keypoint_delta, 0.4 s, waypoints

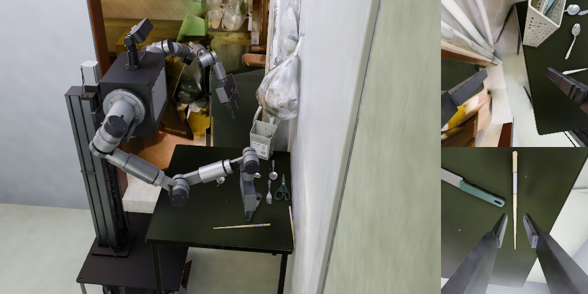R 106 1248 1342, 0 100 3, 8 3 -100, 25. L 76 1132 1972, 35 93 -9, -27 1 -96, 91. Camera 1322, 0 56 83, 100 0 0

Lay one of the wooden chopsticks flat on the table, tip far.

R502499501501499496501499505 L499495500499502497502500506
